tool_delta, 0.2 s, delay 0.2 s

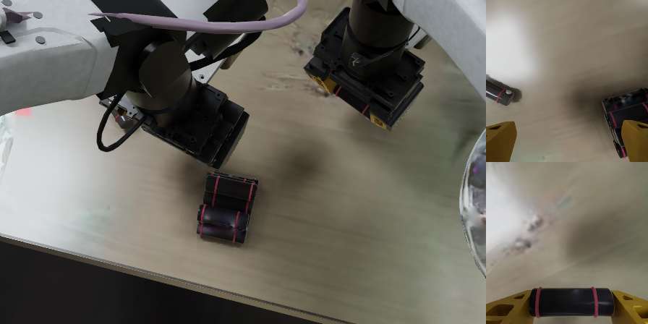R 150 639 357, 5 100 1, 77 -3 -63, 51. L -36 615 314, 9 97 22, 87 3 -49, 75. Camera 703, 4 92 40, 100 -4 0

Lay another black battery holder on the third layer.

R459498471502508490490 L501450502493501516499
